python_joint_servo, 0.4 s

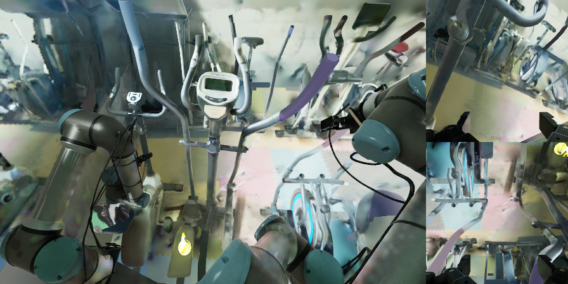R joints 45 -126 110 -95 -71 -42, 373 -449 1435, 47 -1 -88, -1 100 -1, 87. L joints 75 -26 127 -246 -90 146, 601 363 914, 79 -22 -57, 9 -88 46, 88. Camera -96 -59 1912, 64 2 -77, 4 -100 2
right.servo_j([0.786, -2.202, 1.912, -1.650, -1.242, -0.730])
right.gripper.move(0.087)
left.servo_j([1.309, -0.462, 2.217, -4.287, -1.574, 2.549])
left.gripper.move(0.088)

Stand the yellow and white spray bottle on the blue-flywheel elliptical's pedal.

left.servo_j([1.308, -0.468, 2.237, -4.308, -1.590, 2.543])
